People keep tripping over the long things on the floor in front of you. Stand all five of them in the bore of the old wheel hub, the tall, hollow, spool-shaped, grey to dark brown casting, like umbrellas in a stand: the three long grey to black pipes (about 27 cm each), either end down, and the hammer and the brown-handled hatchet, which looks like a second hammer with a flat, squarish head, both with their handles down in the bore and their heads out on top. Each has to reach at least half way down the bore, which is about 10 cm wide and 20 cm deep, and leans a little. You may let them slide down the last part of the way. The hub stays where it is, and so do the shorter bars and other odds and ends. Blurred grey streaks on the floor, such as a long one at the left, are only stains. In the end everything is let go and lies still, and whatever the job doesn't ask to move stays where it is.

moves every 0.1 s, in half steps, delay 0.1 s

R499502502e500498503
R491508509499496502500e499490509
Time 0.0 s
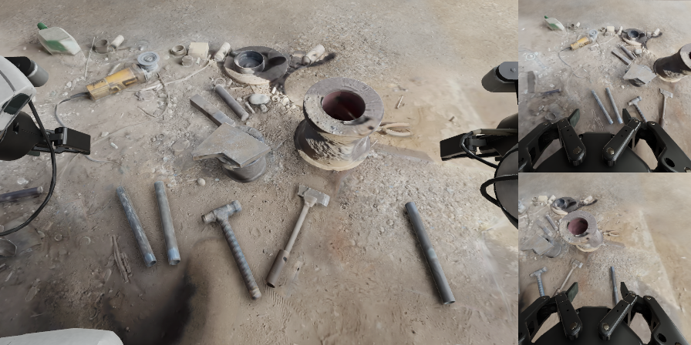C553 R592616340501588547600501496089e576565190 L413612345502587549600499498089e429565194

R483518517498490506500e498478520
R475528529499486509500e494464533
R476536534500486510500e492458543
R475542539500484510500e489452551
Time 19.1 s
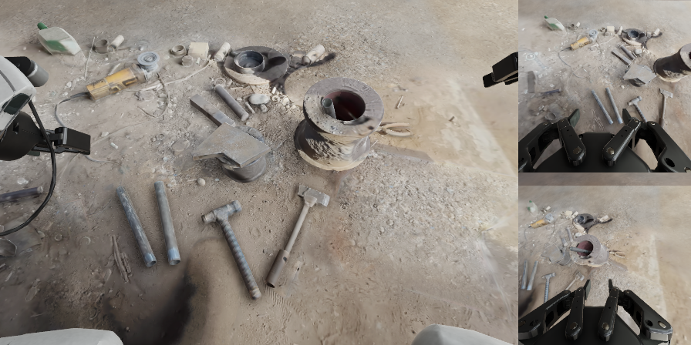C553 R607597368482584552597508522042e568542226 L413612345502587549600499498089e429565194

R502502497e500502493
R502498504
hold
hold
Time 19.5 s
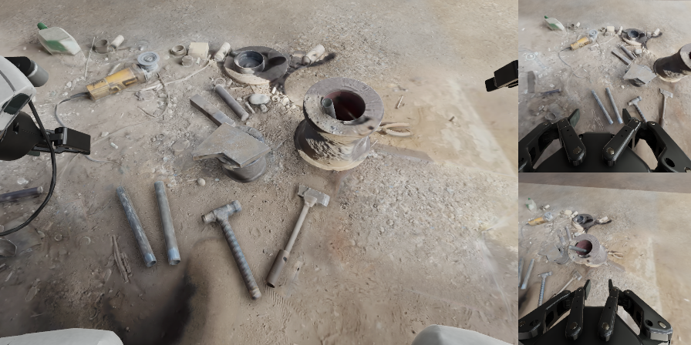C553 R607598367483583553597505523042e567543223 L413612345502587549600499498089e429565194

hold
hold
hold
hold
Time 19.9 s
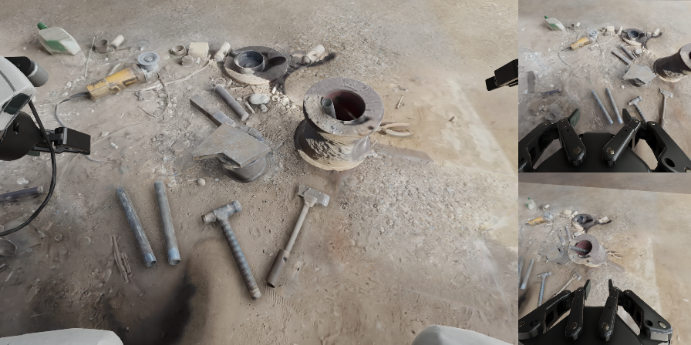C553 R608598367484583553597504523042e567543223 L413612345502587549600499498089e428565195

hold
L498504503e497496505
L496516512497494498500e485482514
L490536525495490494500e470464533
L489556541491486491500e453446553
L488574548490482490500e444436570
L489590551489478492500e442432586
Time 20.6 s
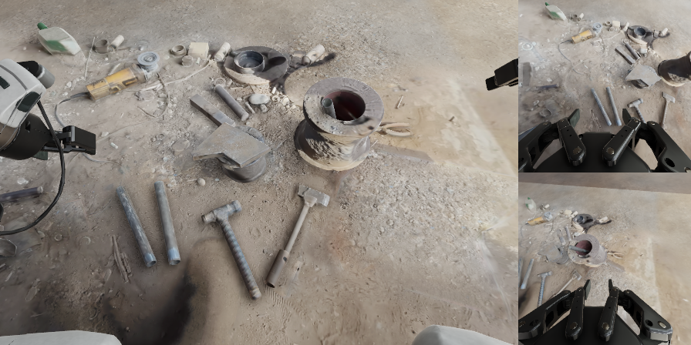C553 R608597367484583553597504523042e567543223 L411621350502590544600494507089e423557202

L492604550487478494500e443434602
L495618545486476495500e451436619
L501630540487476498500e461442633
L505634531488476499500e472452641
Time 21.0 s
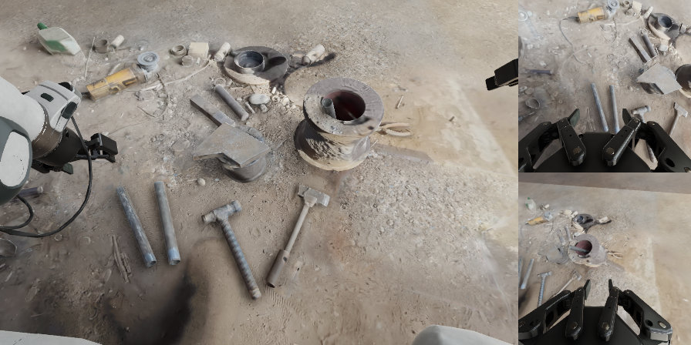C553 R608597367484583553597504523042e567543223 L410644359500594535596491525089e414544224

L506636516490478500500e487464645
L505632503490480500500e502478640
L506626492491482503500e514488637
L503614485492486504500e524498626
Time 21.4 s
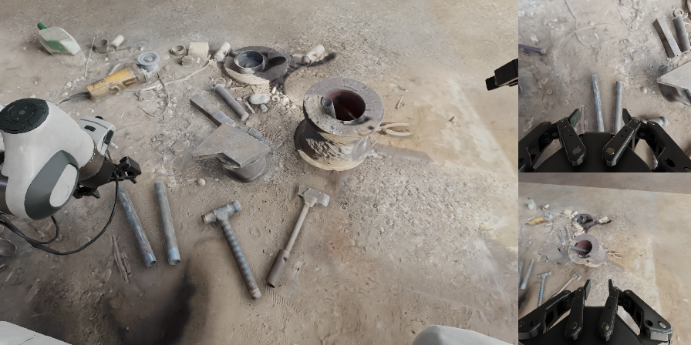C553 R608597367484583553597504523042e567543223 L411672361495596526591494541089e412538252

L502596480494488505500e533506611
L498578479495488504500e534510592
L499562477496490502500e530512572
L498544482499494502500e522510552
